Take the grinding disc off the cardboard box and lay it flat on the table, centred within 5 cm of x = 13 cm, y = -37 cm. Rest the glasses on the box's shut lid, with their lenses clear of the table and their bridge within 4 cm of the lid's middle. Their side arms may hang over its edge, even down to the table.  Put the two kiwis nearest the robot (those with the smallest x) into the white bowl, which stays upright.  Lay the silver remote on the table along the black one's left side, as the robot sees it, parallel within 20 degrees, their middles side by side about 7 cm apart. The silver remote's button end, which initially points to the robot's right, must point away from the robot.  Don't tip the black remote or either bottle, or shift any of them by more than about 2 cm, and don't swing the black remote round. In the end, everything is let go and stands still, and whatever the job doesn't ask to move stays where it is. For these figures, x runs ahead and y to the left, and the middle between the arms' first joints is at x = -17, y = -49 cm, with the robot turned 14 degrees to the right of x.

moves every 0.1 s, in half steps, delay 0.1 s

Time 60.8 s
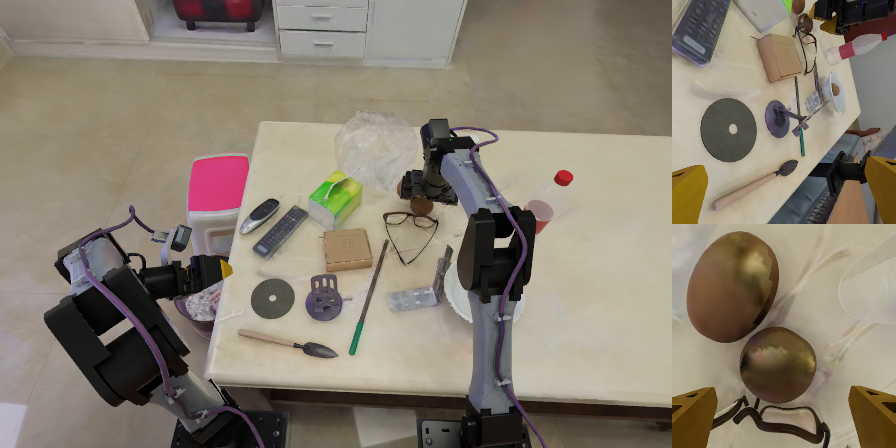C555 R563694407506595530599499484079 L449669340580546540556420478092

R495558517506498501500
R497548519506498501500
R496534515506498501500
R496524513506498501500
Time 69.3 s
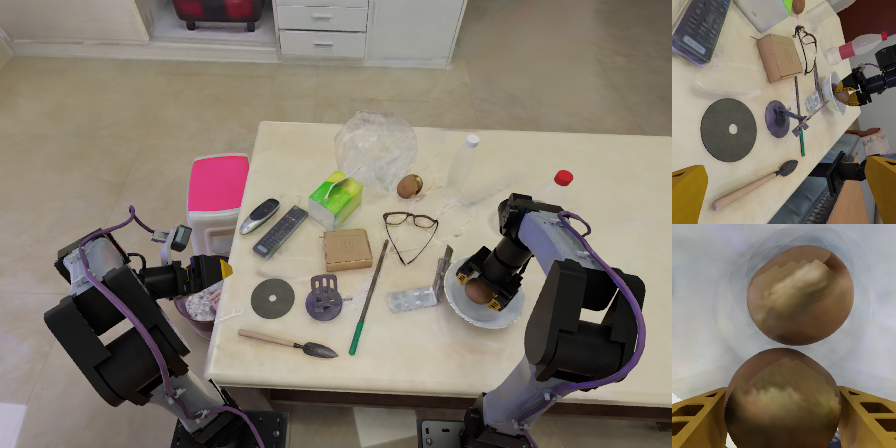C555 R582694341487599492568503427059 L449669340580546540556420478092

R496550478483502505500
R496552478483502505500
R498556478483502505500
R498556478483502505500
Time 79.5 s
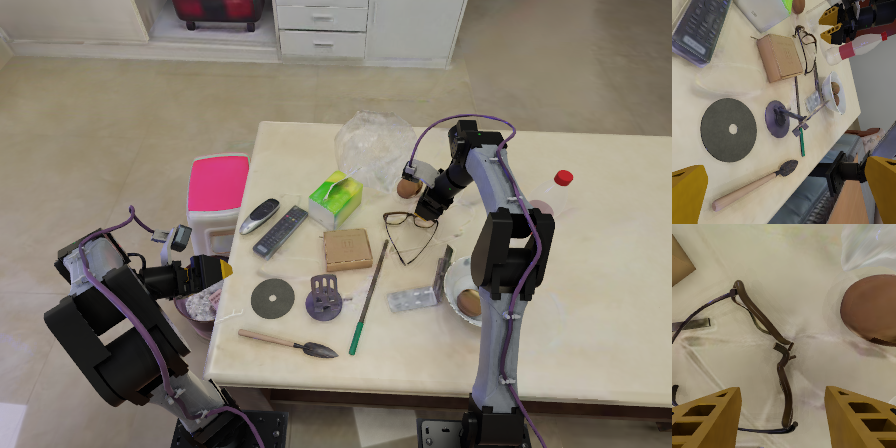C555 R556689399464592514544503590049 L449668340580546540556420478092

R486544512512482476500
R490550514514482471500
R497546517516484473500
R504540522515488479500
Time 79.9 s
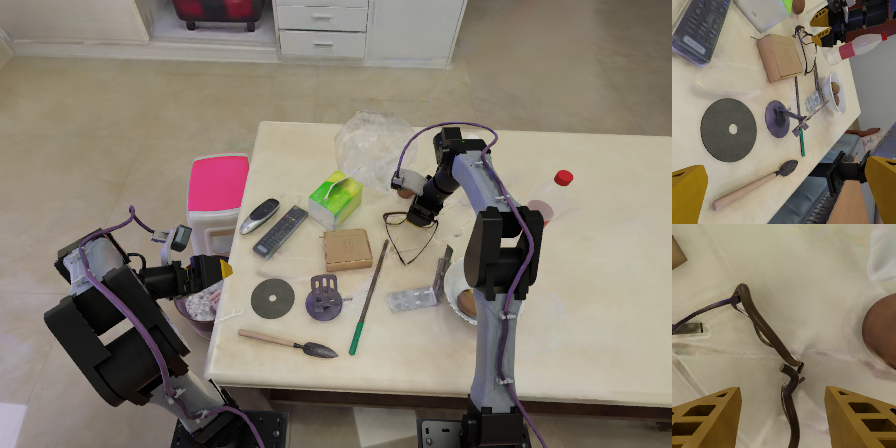C555 R552697398470594513537499593049 L449668340580546540556420478092

R508534523514492484500
R508530525512496488500
R505536519509498490500
R504532512505498493500
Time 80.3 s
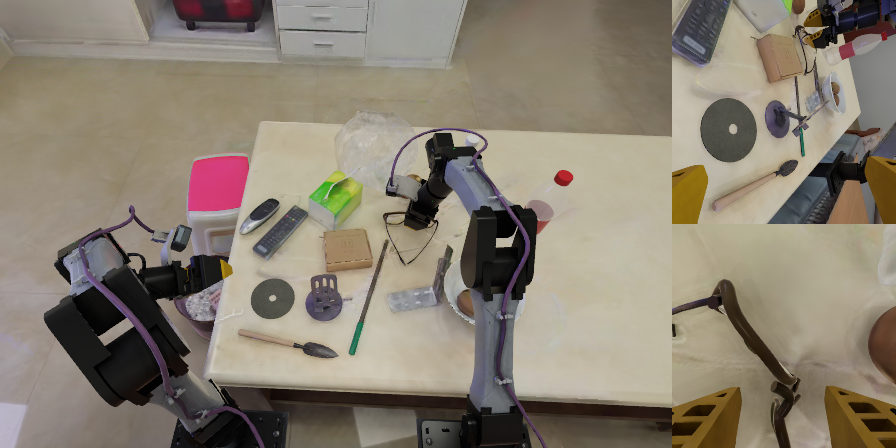C555 R552701400474595516533493594048 L449668340580546540556420478092

R504524510505498493500
R505514507505498493495
R505510507505498493495
R505508505503498495494
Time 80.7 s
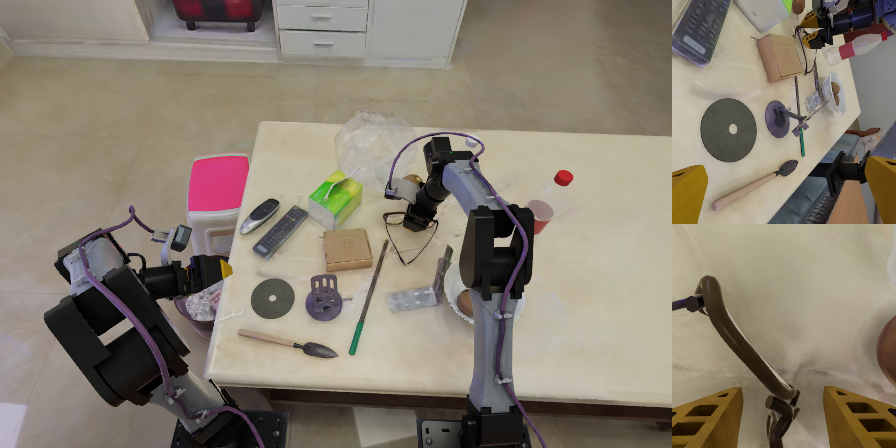C555 R552704400475595517533492594045 L449668340580546540556420478092

R505506505503498495494
R503506506503498495494
R505506505503498495494
R505506505503498495494
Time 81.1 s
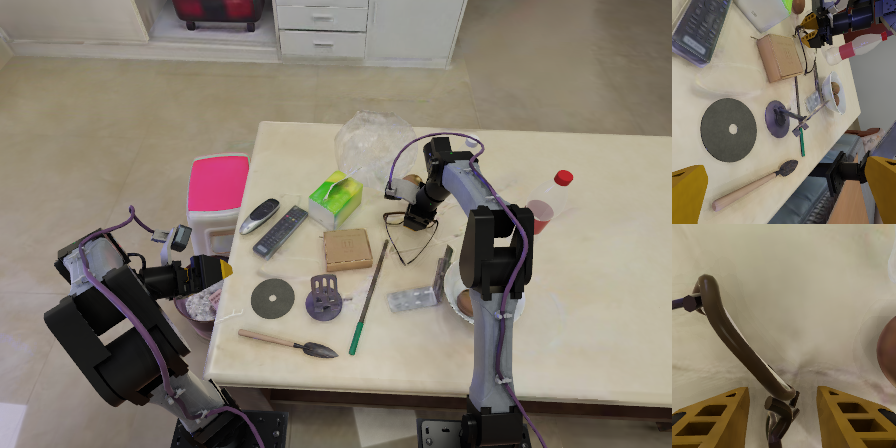C555 R552704400475595517533492594037 L449668340580546540556420478092

R503506506503498495494
R505506505503498495494
R505506505503498495494
R503506506503498495494
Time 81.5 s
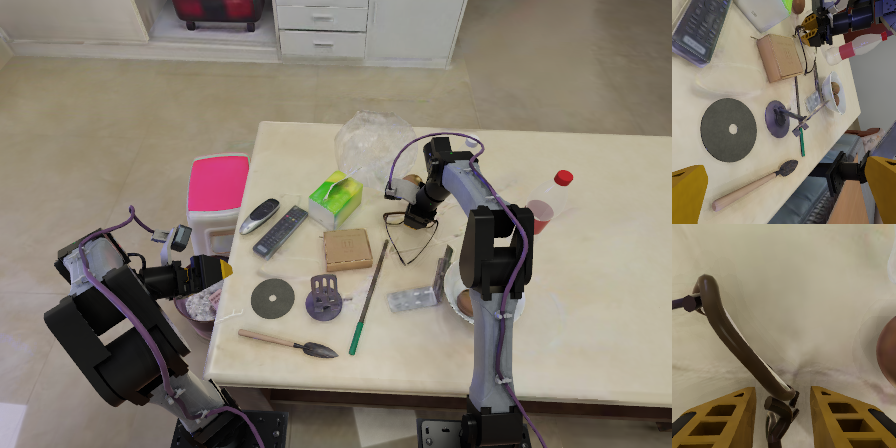C555 R552704401475595517533492594029 L449668340580546540556420478092

R505506505503500495494
R505506505503500495494
R505506503503500495494
R505506503503500495494
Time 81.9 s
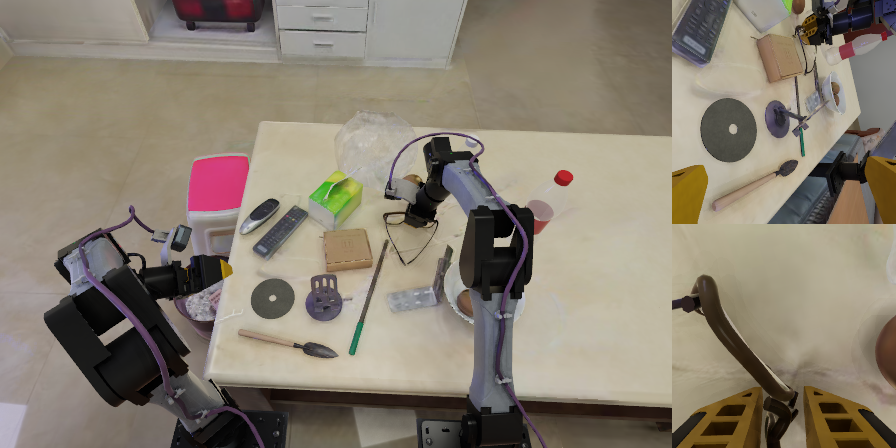C555 R552704401475595517533491594020 L449668340580546540556420478092

R505504503501500496494
R505502505503500495494
R503500506503500495494
R503500508503500495495
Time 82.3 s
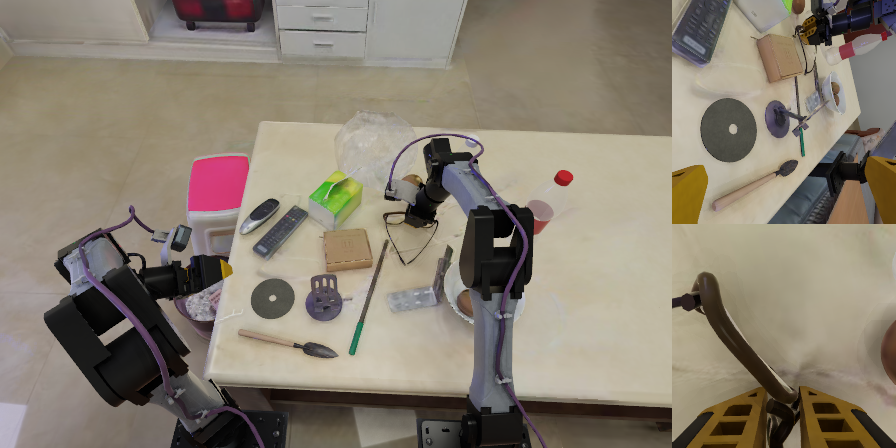C555 R552705400475595517533492594015 L449668340580546540556420478092

R503500506503500495495
R505480505503500495507
R507460503
R508420499
